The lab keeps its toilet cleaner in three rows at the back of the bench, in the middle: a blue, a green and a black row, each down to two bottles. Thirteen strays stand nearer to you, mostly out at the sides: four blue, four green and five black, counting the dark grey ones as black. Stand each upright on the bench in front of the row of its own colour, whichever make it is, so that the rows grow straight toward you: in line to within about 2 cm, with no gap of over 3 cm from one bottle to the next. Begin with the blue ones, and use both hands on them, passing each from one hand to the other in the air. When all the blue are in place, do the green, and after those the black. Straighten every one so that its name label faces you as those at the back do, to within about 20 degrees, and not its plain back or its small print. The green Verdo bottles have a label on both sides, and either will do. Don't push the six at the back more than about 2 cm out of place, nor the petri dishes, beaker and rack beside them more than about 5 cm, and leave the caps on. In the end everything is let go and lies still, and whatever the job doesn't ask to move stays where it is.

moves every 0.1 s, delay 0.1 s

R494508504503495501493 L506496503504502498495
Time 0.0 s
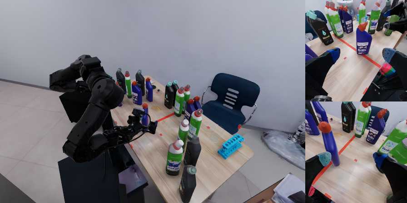C537 R495649405553531579585484449094e437610326 L451644448594523476474502403094e365606434

R489515506505490502493 L512491504508504497495
R484525509506486504487 L518487508513506495489e503502527
R482528511508484505490 L522484509515508493491e504500535
R482529511508483505488 L523483507515510492488
R484527510507484504492 L523483507514510492492
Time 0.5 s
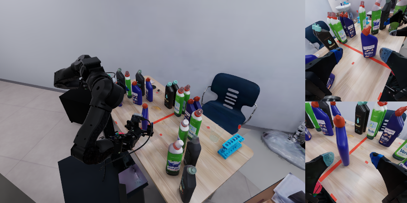C537 R487659409531522593595496469076e443615328 L459638452594521471467524409079e367607444

R489522513505488503500 L525482509514511493489e515500542
R494517515503492502500 L525482510513511495492e517494547
R498509511502496501500 L516489507509508498495
R499504505 L512491505508508499493
L512492505508509500494e514486531
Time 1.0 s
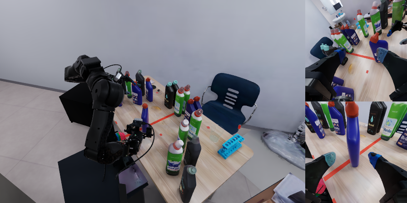C537 R484666414518518597598501482072e449622332 L469631456590520461456543421065e373607460

L513490506508509499500e516481533
L507495503505505500500
L506496502505506501500
L506496501507508502500e513483520
L506495503508508502500e514480522
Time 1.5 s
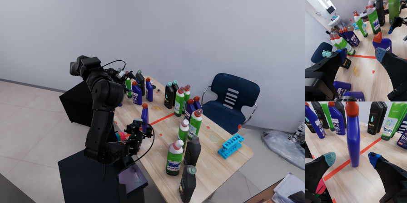C537 R483666414518518597598501482072e449622332 L474628458584526453447551433062e379602470

L503497501505505501500
L504499500503504501500
L505500498503505502500
L507499498504505501500e510499508
L506500499504504501500e509495508
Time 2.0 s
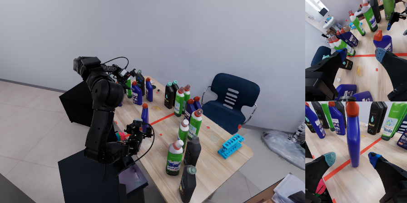C537 R483666414518518597598501482072e449622332 L477627458580531448440554441062e383599475

L503501500503502501500
hold
hold
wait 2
R502502510500499500500
R503504519500497500500
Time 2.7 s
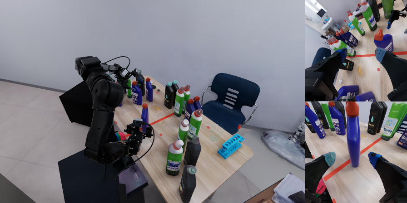C537 R484666415517518597598501482072e449623333 L478628458579533448439556443062e385598477

R505504530
R506506534
R504503526
R503503521
R503505520
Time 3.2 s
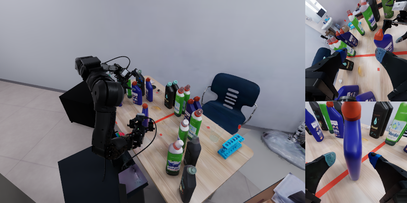C537 R486669430515517597599501485072e452629342 L477628458579533448439556443062e385598477

R503503519
R502501510500500500460
R501501502500500500460
R500502500499500500460
R499502500499500500460
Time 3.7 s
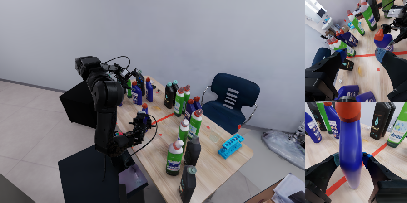C537 R487669433515517597599501484041e452631345 L477628458579533448439556443062e385598477

R499501500499500500460
R499502500499500500460
R499487500
R499471500
R499474499
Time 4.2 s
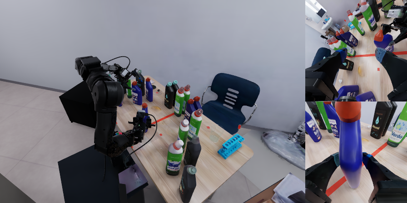C537 R485669433514524596599501485041e452631344 L477628458579533448439556443062e385598477

R503477502507501499490
R506482504507502499490
R506484504506502500490
R505485504506501500490
R505484504507501499490
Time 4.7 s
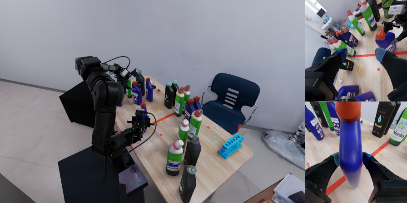C537 R485665432513522597599501486041e450629342 L477628458579533448439556443062e385598477

R504488503505501499490
R503494502
R502496501
R501498501
hold
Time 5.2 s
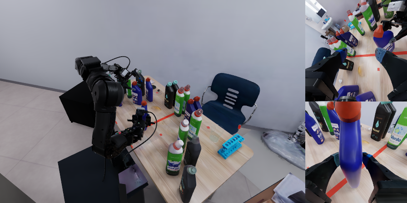C537 R485663433514519597599501485041e451630342 L477628458579533448439556443062e385598477

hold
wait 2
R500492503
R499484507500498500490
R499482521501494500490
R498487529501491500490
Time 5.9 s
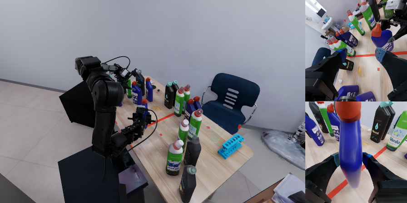C537 R486658438510518598599501489041e453631344 L477628458579533448439556443062e385598477

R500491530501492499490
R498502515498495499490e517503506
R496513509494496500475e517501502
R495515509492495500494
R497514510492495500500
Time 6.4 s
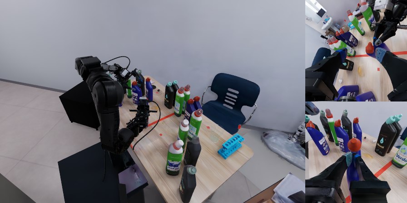C537 R486651447503512599600500497000e459633349 L477628458579533448439556443062e385598477

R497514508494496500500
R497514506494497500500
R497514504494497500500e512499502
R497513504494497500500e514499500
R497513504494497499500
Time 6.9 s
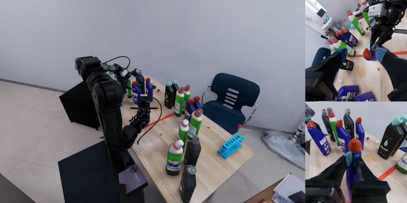C537 R485651452497513599600501502000e463634353 L477628458579533448439556443062e385598477

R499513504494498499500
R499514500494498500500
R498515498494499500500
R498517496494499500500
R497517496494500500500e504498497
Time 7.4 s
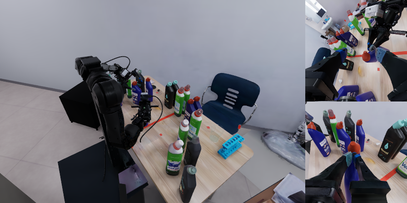C537 R486650454496512599600500504000e466634354 L477628458579533448439556443062e385598477

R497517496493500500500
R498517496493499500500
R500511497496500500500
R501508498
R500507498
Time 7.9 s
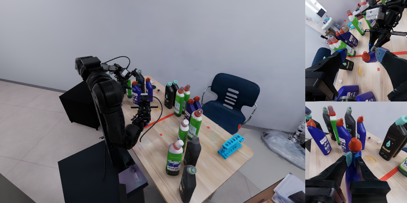C537 R485652454496514599600501504000e466634353 L477628458579533448439556443062e385598477

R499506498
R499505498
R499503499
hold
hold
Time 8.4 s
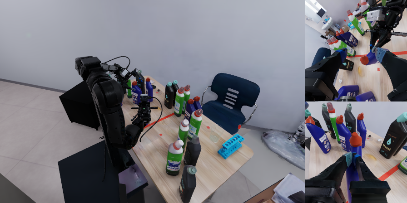C537 R485654453496517598600501504000e466634353 L477628458579533448439556443062e385598477

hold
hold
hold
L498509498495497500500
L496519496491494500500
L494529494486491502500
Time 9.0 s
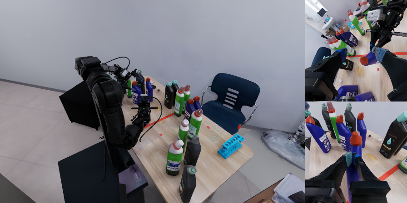C537 R485654453496517598600501504000e466634353 L477631458581531449441553439062e384600475

L494531493483490501500
L495529494482489501509
L495527495482489501509e497517487
L495525495482489500510
L495526495482489501505
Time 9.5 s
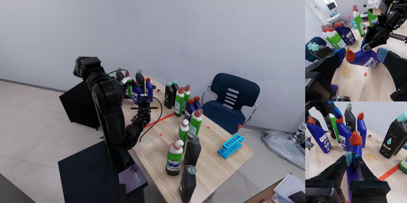C537 R485654453496517598600501504000e466634353 L475644455589517457454531417072e383608469

L495526495482489501507
L496526496482489501505
L496528496482489501507
L496528495482489501500
L495528494482489501506
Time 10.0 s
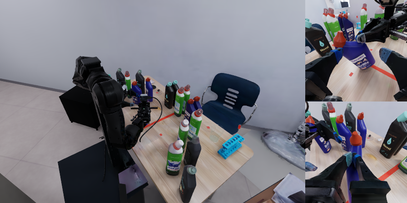C537 R485654453496517598600501504000e466634353 L473656452595506470470503405082e383618461

L495528494482489501500
L496527495482490501506
L497524495484491501505
L499516497490494500500
L501512499491494500500
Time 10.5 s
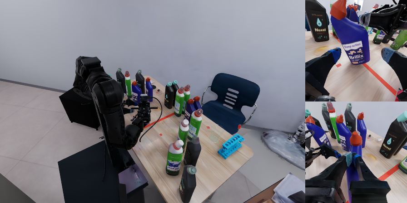C537 R485654453496517598600501504000e466634353 L472667449599501484485477404090e386626452

L501511500490494500500
L501511498490494500500
L501508499493496500500
L503506499495497500500
L504505499495497499500
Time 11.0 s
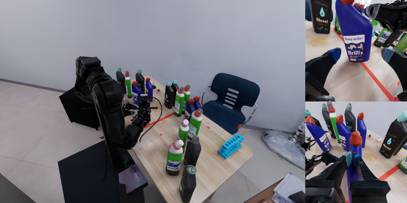C537 R485654453496517598600501504000e466634353 L472672449600499493493464407090e389629447

L505505499494497499500
L506505499494496500500
L505504500496497500500
L503502499
L500501501
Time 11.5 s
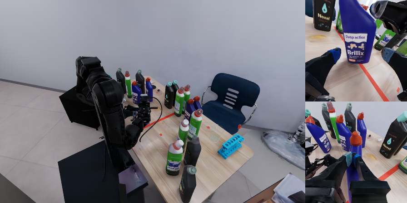C537 R485654453496517598600501504000e466634353 L474673449600498497496458409090e392631446

hold
hold
L512500501499500499500
L521500502498500498500
L520499502
L516500500
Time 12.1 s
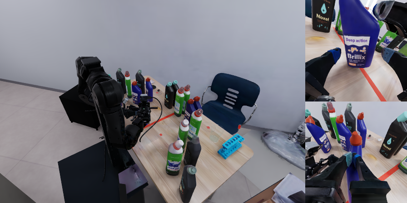C537 R485654453496517598600501504000e466634353 L480673450600495497495457410090e395632445

L514501499
L514499499
L511500500
L509501500
L508501500e507501505
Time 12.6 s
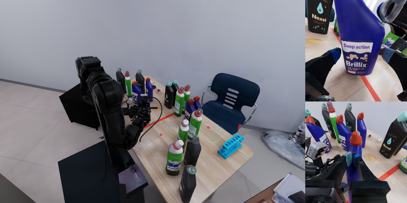C537 R485654453496517598600501504000e466634353 L486673449600496496495456410090e400634445

L508500500e507500506
L508500499
L506500500
L504501500501500500460
L501501499500500500460
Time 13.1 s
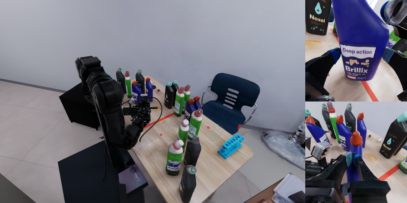C537 R485654453496517598600501504000e466634353 L489672449600495497495456410087e402634447

L500501500500500501460
L500502500500500501460
L500502499501500501460
hold
hold
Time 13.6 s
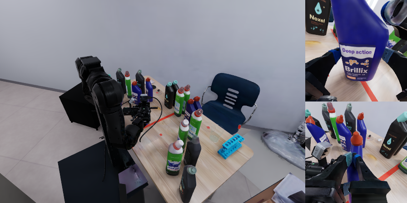C537 R485654453496517598600501504000e466634352 L489672449600495497495456410087e402634447

hold
hold
R501497488
R501495475
R504493471498499498500
R505489475497498496500
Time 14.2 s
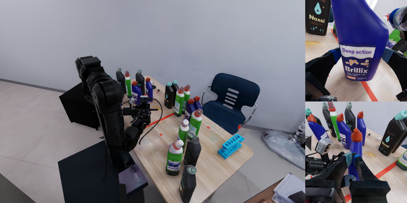C537 R485653446495519598600501505000e468631347 L489673449600495497495457410087e402634446

R509482483494496491500
R511478487490494488500e526483484
R514472491490493486514e533481488
R515471494490491484513
R514472496491491485521
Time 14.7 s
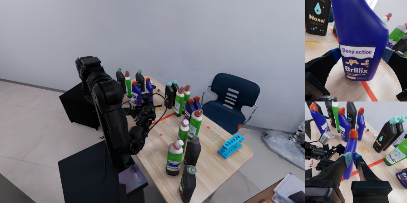C537 R491644439491537593597484516011e478624340 L489673449600495497495457410087e402634447

R516472496491492485512
R516474497490493485516e534478503 L500487501
R515475498489494484510e535476505 L500473501e480491510
R513479497487495484513 L505467498501500498490e483492509
R511480498488495485508 L515461496503500494490
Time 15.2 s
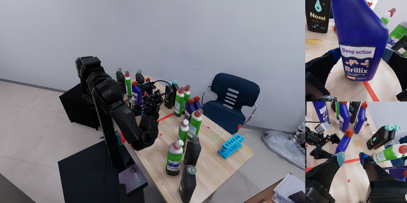C537 R498634437492557582589467531034e492615342 L488672450600505498500460408087e399633448

R509483499489496486511 L530464490507499492490
R508485500489497488507e522481513 L537472490512498493490
R504488501493497491500e519481510 L533478491510499494490
R506489500493498490507 L534476490510500493490
R507491498491498489507 L537478491513499494490
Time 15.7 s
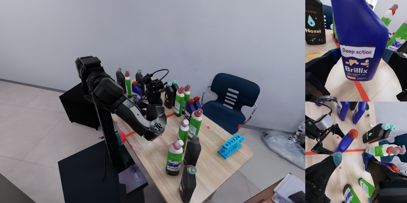C537 R503629435501572569580458543046e501608348 L500666446600507501503477403087e404634447

R505489501493498490500 L538476490512499493490
R504490502494498491506 L536474489511500492490
R504492501494498491506e512482509 L531478491510500494490
R504493501495498492500e511479506 L528479491509500494490
R504494500495499493500 L524478492508500493490
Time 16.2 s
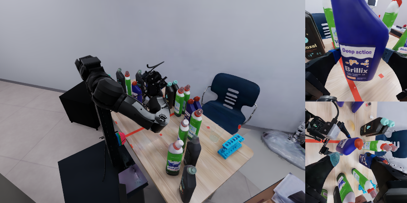C537 R505625436511579561571451550055e506603354 L514665442600508505505496400087e414636444

R503496499497500496500 L517479494504501493490
R504495501496499491506 L510481496501502493490
R506495500493499486506e509482511 L506482498500501493490
R503494502496498490500e508479507 L506482497500501493490
R505495502496498489500 L506481497500502493490
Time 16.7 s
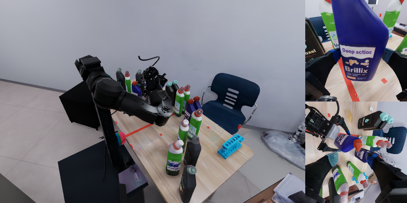C537 R507623435523581553563446555061e509597357 L517664441600508506506500400087e417636444

R507496502495498485500 L506481497500502493490
R503497502497498489500 L505483498500501494490
R501500503498498492500e503489505 L503489499500501496490
R505502503497499492500e503489506 L501495499
R505502503497499491500 L501498500
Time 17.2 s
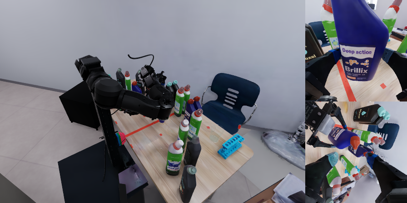C537 R510622436537579549552439560061e510592360 L518660441600502505505500400087e418636444

R503501503498499495500 Le502499506
Le502499506
hold
hold
hold
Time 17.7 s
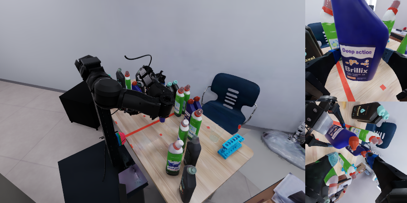C537 R511623437540578548549437561061e511591362 L519659440600501504504500400087e418636445

hold
hold
hold
hold
hold
hold
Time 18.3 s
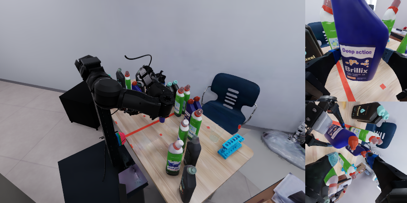C537 R511623437540578548549437561061e511592362 L519660440600502504504499400087e418636445

R505507501501502500500
R510513501502504500500
R510520503501503501500
R508519505
R507516505
R505512505
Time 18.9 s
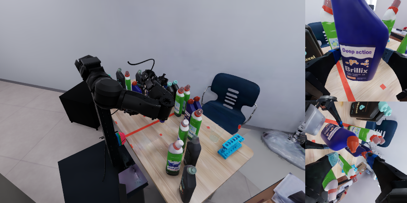C537 R516629439542577548550436558061e510595362 L519660440600502504504499400087e418636445

R504511504
R504509503e497512503
R503508503e497512503
R503507504
R504506504
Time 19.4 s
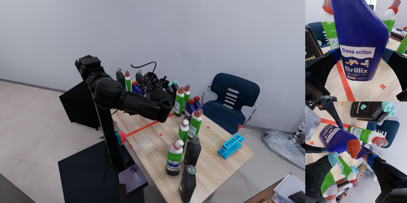C537 R518633441542577548551436558061e509598364 L519659440600502504504500400087e418636445

R503506503
R501504502500500500460
R500502500500500500460
R500501500500500500460
R500501499499500500467
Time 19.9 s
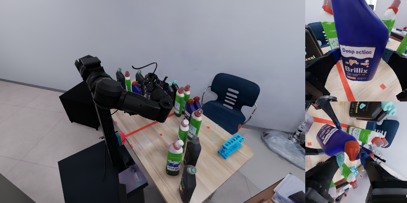C537 R519634442542577548551436558033e509599364 L519660440600502504504500400087e418636445

R500501499499500500468
R499501500500500500468
hold
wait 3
L500499500500500500514
L500499500500500500507
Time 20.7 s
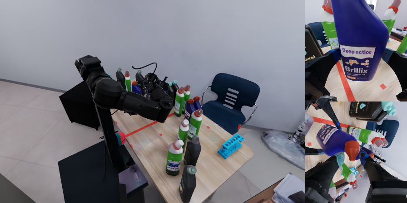C537 R519634442542577548551436558033e509599364 L519660441600502504504500400087e419636445

L500499500500500500506
R502496501 L497513501500499505500
R506491503502501497490 L496514502500499505500
R505492502 L497511501500499504500
R504494502 L485508499
